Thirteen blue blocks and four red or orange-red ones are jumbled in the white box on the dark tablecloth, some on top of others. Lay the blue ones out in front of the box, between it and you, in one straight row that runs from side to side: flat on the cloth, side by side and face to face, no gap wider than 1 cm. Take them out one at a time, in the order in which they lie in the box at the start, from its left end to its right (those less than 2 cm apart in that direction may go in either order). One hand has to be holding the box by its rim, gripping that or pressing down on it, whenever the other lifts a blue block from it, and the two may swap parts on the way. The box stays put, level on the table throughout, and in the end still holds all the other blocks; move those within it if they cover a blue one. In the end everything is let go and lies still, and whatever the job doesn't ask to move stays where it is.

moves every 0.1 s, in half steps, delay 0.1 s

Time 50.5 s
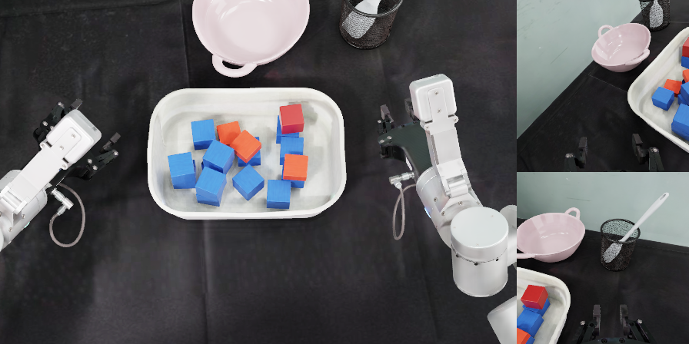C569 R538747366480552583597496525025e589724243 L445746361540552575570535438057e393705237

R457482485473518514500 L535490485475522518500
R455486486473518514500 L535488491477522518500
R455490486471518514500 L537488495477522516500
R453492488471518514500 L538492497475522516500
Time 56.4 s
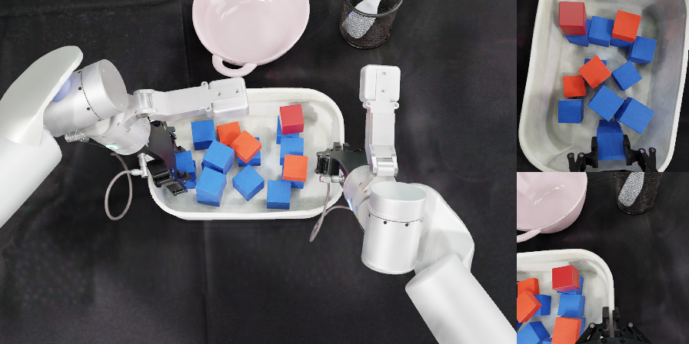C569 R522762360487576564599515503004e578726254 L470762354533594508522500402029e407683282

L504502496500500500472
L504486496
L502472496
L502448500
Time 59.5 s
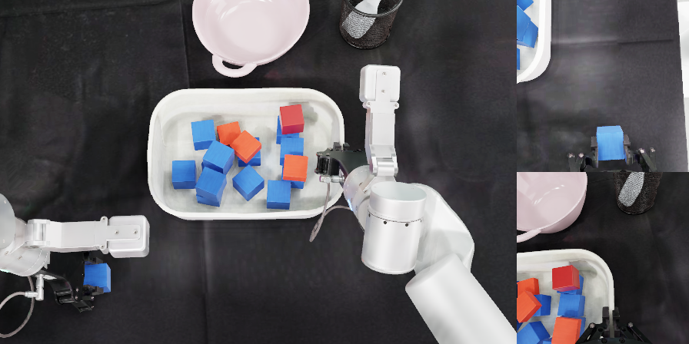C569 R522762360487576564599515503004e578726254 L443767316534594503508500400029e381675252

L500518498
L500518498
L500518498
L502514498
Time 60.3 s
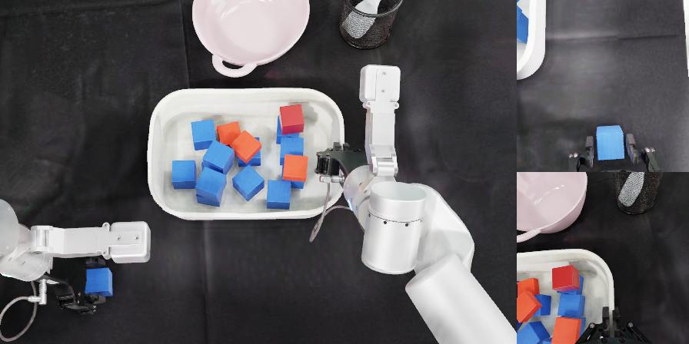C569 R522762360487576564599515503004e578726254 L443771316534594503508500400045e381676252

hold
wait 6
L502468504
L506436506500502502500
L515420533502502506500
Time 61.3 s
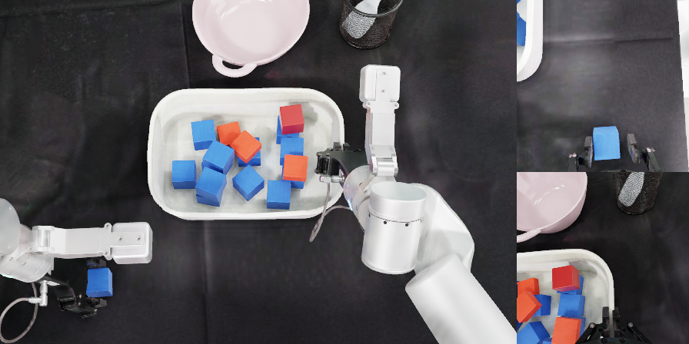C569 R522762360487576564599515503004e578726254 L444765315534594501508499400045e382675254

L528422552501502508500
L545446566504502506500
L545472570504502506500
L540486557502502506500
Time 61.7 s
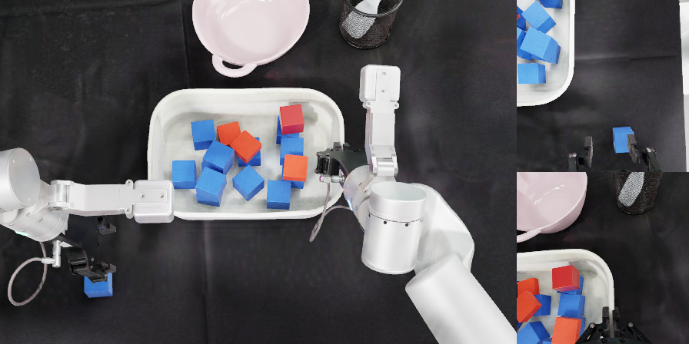C569 R522762360487576564599515503004e578726254 L451755326528596501507499400045e386674262

L540492555502502506500
L541496559502502506500
L540496557500502506500
L540496557500500506500
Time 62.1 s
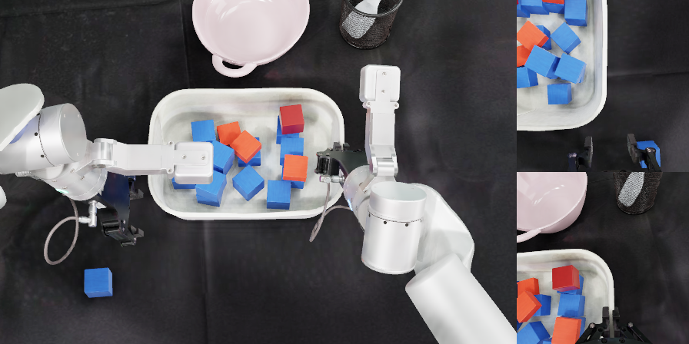C569 R522762360487576564599515503004e578726254 L459754336524597501506499400045e394674274

L538496557502500506500e554480556
L534496549502502506500e550476550
L519496538502502506500
L518496529
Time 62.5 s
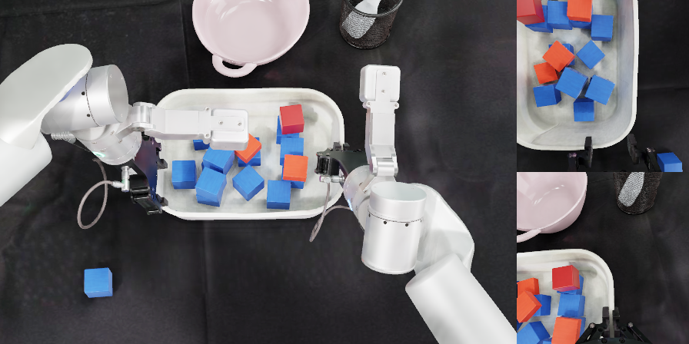C569 R522762360487576564599515503004e578726254 L465754346520598501505500400045e403672283

L516498525
L516496523500500502500
L513496519e525480520
L511496519502500502500e521478518
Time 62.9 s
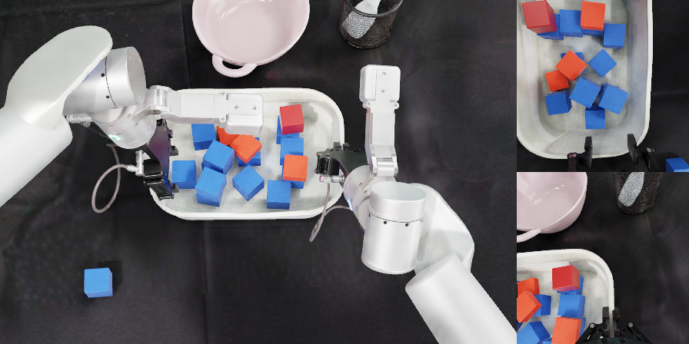C569 R522762360487576564599515503004e578726254 L469755349520598500506499400045e409671287

L504496520
L509496517500500502500
L509496515500502502500
L509496515
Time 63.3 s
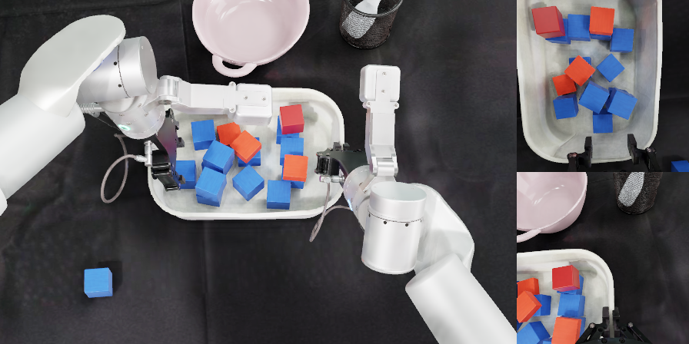C569 R522762360487576564599515503004e578726254 L470754352518598500505500400045e412669290

L503498508
L502498504e506488504
L500498504e504488504
L498496506
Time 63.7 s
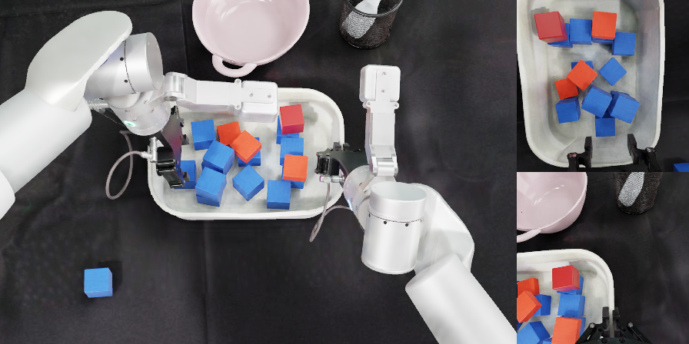C569 R522762360487576564599515503004e578726254 L471755353518598500505499400045e413669291

L498496504
L500496504
L500496504
L500496502
L500496502
L500496502
L500496504
L498498504
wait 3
L500526502
L500554502
L500572494
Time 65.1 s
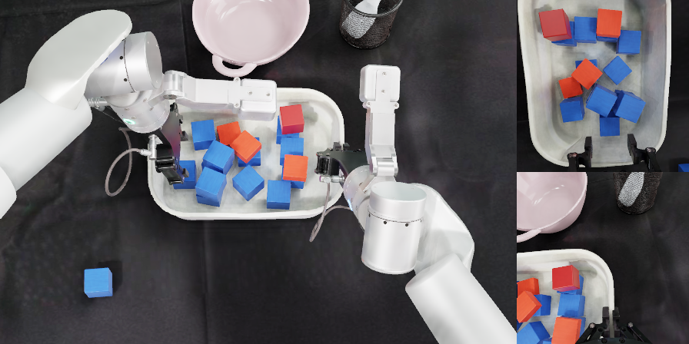C569 R522762360487576564599515503004e578726254 L470759354518598502505501400045e415670291

L500570494
L500554496
L502538496
L502518498500500502460
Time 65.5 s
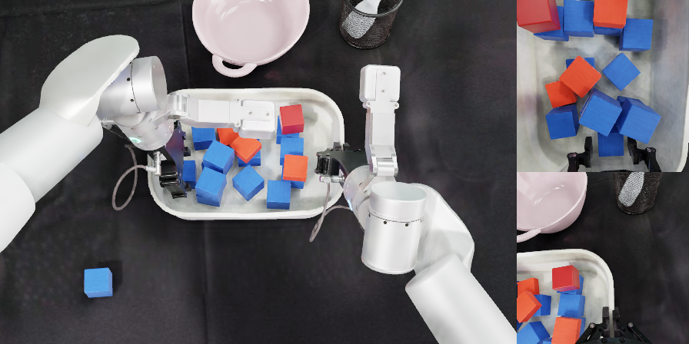C569 R522762360487576564599515503004e578726254 L470770354518598501505500400045e417675291

L500508498500500502460
L500502498500500500468
L500502498500500500472
L500502498500500500472
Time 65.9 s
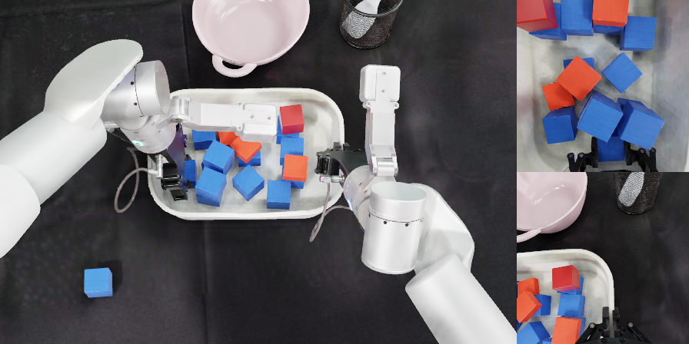C569 R522762360487576564599515503004e578726254 L471770354517598501505500400029e417675291

L500502500500500500472
L500472500
L500444498
L498408504
L498390506
L499426508
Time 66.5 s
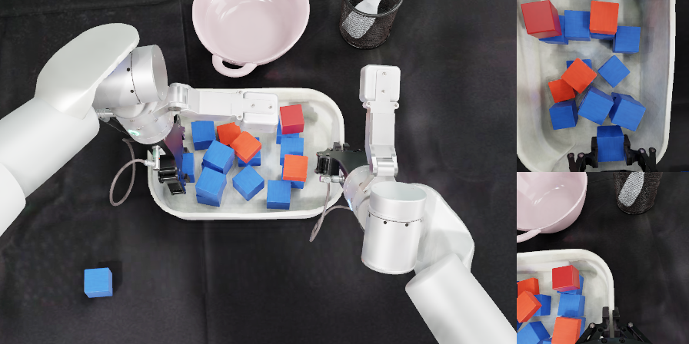C569 R522762360487576564599515503004e578726254 L470755353517599500505499400029e415670291

L500474506
hold
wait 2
L486500471
L476500444
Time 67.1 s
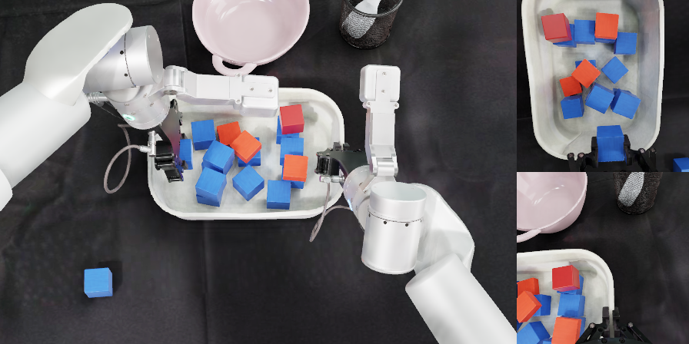C569 R522762360487576564599515503004e578726254 L470752352517599501505500400029e411666289

L469500433498498500490
L480498454
L480500454
L474502442
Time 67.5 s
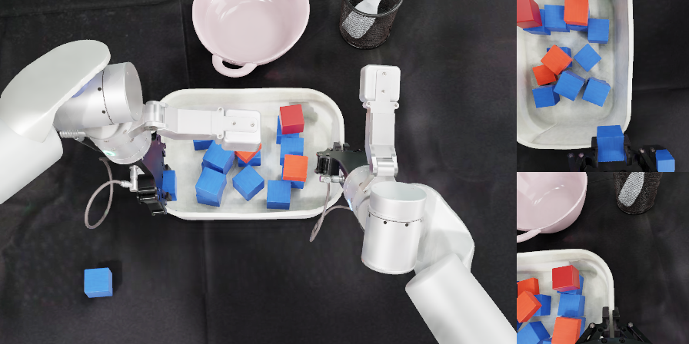C569 R522762360487576564599515503004e578726254 L465752341517599501505500400029e401666283

L467504433500498500490
L478504452
L480514454
L474522446
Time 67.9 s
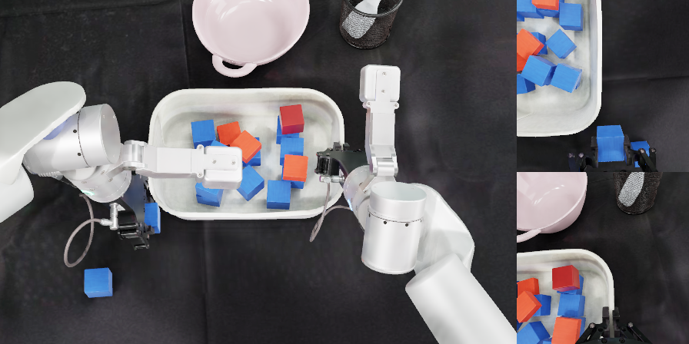C569 R522762360487576564599515503004e578726254 L460753330517598502506501400029e393666276

L467530435498498500490
L478520454
L484532469
L486542477
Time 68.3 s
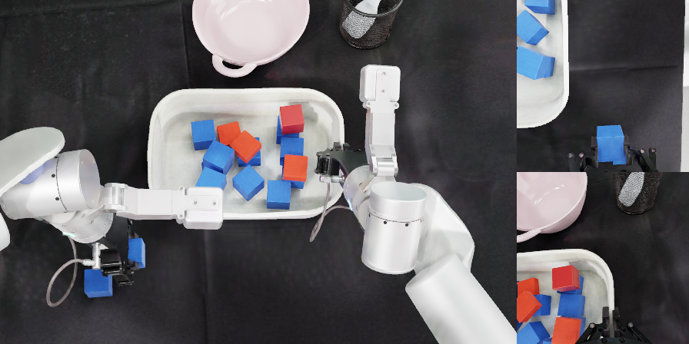C569 R522762360487576564599515503004e578726254 L455758321517598502507500400029e388668269

L486544473
L490536479500498500490
L491528483
L495518488
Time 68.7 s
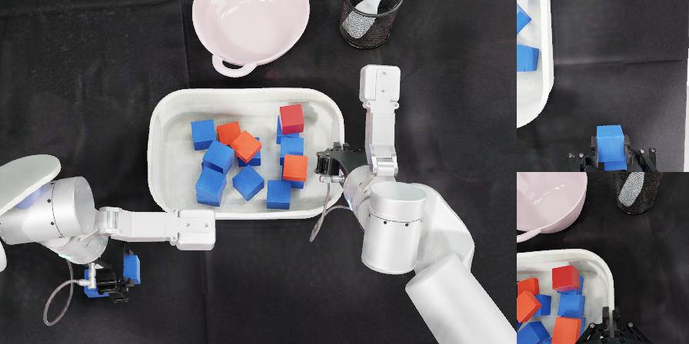C569 R522762360487576564599515503004e578726254 L453765317517598502508500400029e387671267

L496516494
L498516498
L496518498
L498516498
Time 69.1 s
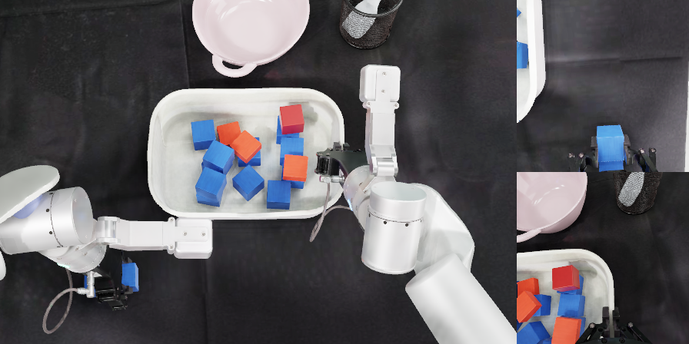C569 R522762360487576564599515503004e578726254 L452768317517598502508500400029e387672266

L498516498
L500516500
L500512500
L502506498500500500517
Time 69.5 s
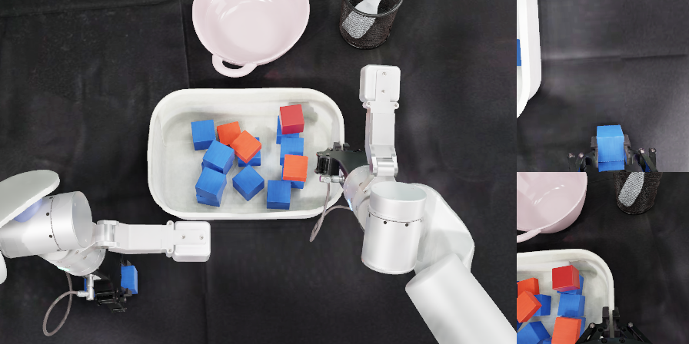C569 R522762360487576564599515503004e578726254 L452771316517598501508500400029e387673266

L502504500500500500517
L502502500500500500514
hold
hold
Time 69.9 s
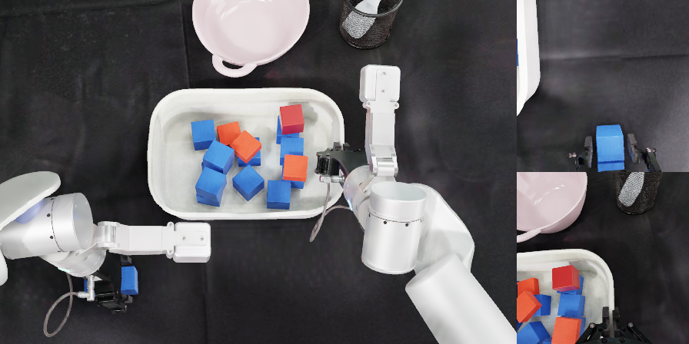C569 R522762360487576564599515503004e578726254 L452771316517599502508500400045e387673266

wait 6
L502472504500496498500
L503444510502490498500
L506438523506478494500
L510448527509468491500
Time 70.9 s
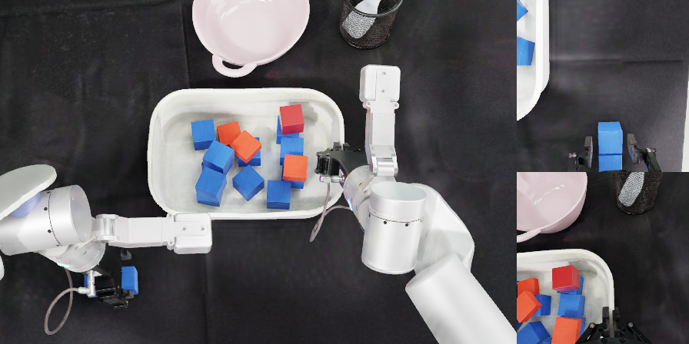C569 R522762360487576564599515503004e578726254 L453763318519598504517501401045e386672264

L510462531509464491500
L513470533507464490500
L517478535507466490500
L519482538507466490500
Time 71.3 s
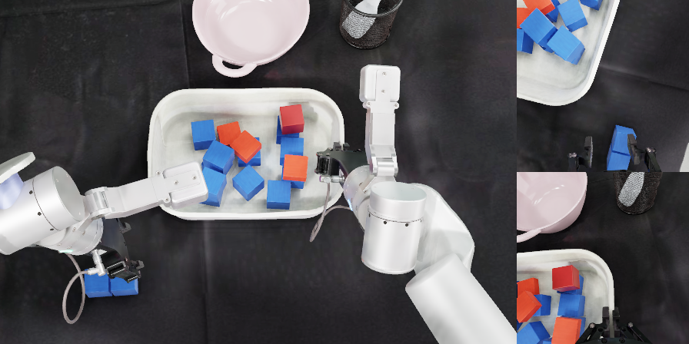C569 R522762360487576564599515503004e578726254 L455756326522596516543505410045e386676262

L523488540507466490500
L525494542507466490500
L525498540505466490500e524546504
L525500540505464488500e523536508
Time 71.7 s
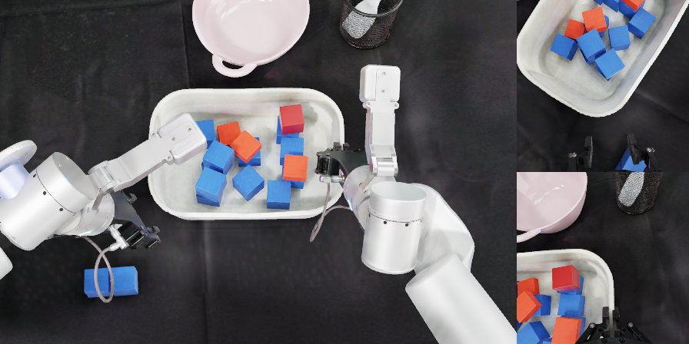C569 R522762360487576564599515503004e578726254 L460754335523594527565506424045e390686261

L520500546507464490500
L523502544507466490500
L527504540507466489500
L525502540507466489500e533532511
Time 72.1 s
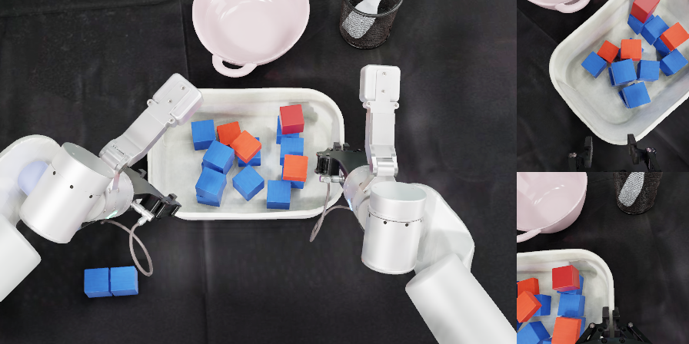C569 R522762360487576564599515503004e578726254 L464754345520590538583505444045e396694263

L527502540505466488500e529516520
L518500548507466492500
L522498548509464493500
L525500544507464490500
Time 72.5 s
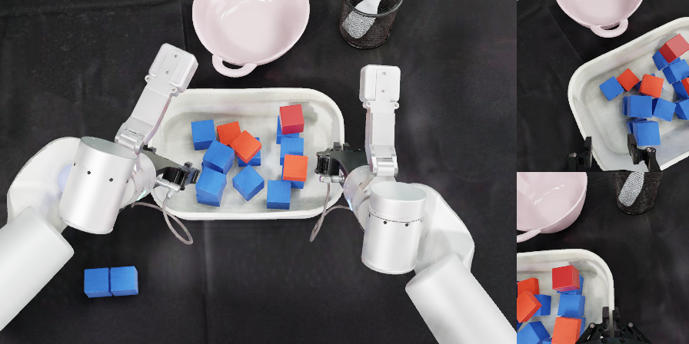C569 R522762360487576564599515503004e578726254 L467754354514587548595502468045e404700266

L527502542505466488500e538512525
L525502542507466490500e538508525
L519498542508468495500
L521498534505474492500
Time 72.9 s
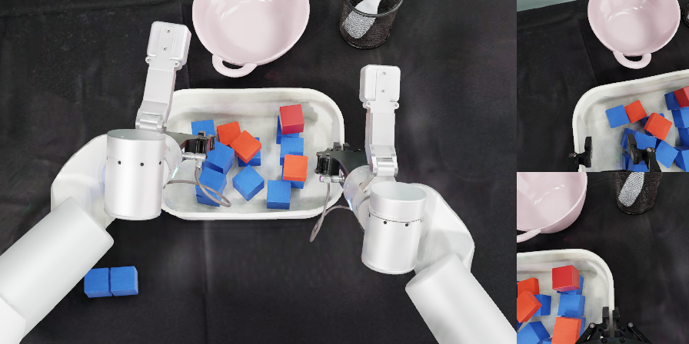C569 R522762360487576564599515503004e578726254 L472754363507583555600496493045e412704269

L516500527503480492500
L509500517502488496500
L507500513502490498500
L507500515502488498500
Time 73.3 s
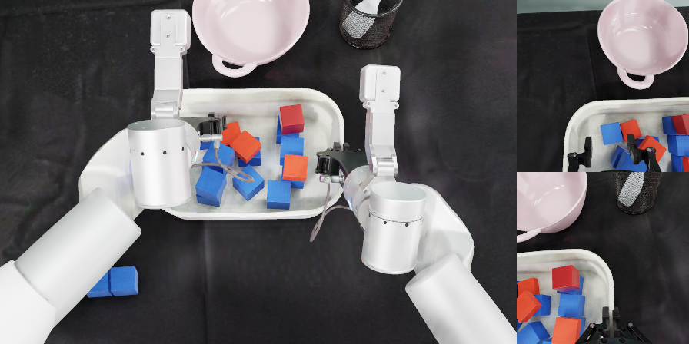C569 R522762360487576564599515503004e578726254 L474754367503582557600493504045e418706272

L509500515502490496500
L507500515502490496500
L505498514502490498500
L507498515502490498500
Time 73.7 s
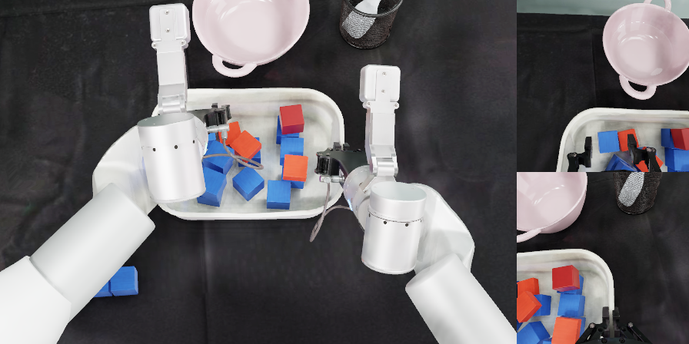C569 R522762360487576564599515503004e578726254 L475754370501581558599491512045e421706273

L505498512502492498500
L502496506
L500496504
L500496504
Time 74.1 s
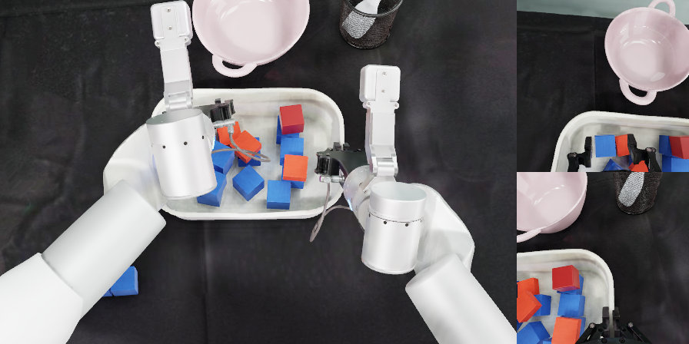C569 R522762360487576564599515503004e578726254 L476754371499581558598490515045e423707274

L500496504
L500496504
L500496504
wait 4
L500528500
L500556500502502500500
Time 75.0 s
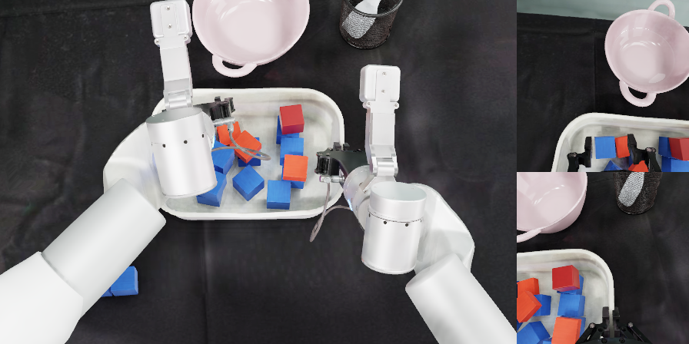C569 R522762360487576564599515503004e578726254 L476755372499580560598490515045e424707273

L499562492
L499552492
L498536496
L500530494
